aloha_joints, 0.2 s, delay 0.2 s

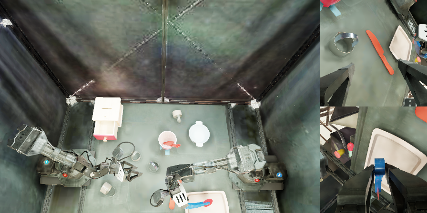R joints 8 20 2 34 85 -22, -177 -110 131, -50 -32 -81, 76 29 -58, 12. L joints -21 -20 64 -64 -30 -5, -30 117 148, 13 -88 -46, -56 -45 70, 61. Camera -220 5 1233, 45 1 -89, 2 -100 0
[-0.360, -0.353, 1.116, -1.117, -0.517, -0.091, 0.99, 0.144, 0.345, 0.040, 0.588, 1.480, -0.386, 0.20]

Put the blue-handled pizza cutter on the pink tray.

[-0.360, -0.353, 1.116, -1.117, -0.517, -0.091, 0.99, 0.166, 0.424, 0.171, 0.630, 1.487, -0.346, 0.00]
